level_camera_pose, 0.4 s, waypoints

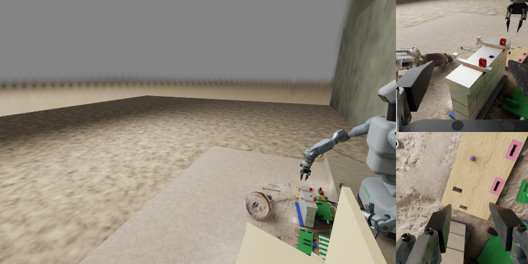R 1059 1018 1787, -5 100 6, 100 5 1, 44. L 983 878 1240, -29 16 94, 96 6 29, 81. Camera 1219, 0 28 96, 100 0 0
R765754697495600506600505501044 L746720560471516594596506529081

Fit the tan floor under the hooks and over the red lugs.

R767777711500600499592500462045 L746720560471516594596506529080
